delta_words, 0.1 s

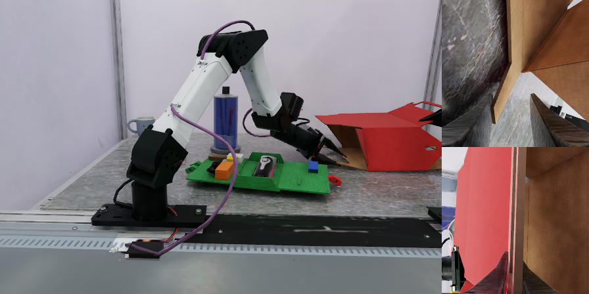R 585 174 935, -50 24 83, 42 91 -1, 2. L 327 274 881, 90 43 10, 43 -90 -4, 25. Camera 300, 0 26 96, 100 0 0

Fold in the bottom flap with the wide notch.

R close 2 L left 1 down 3 near 2 tipnear 1 tipleft 1 close 25
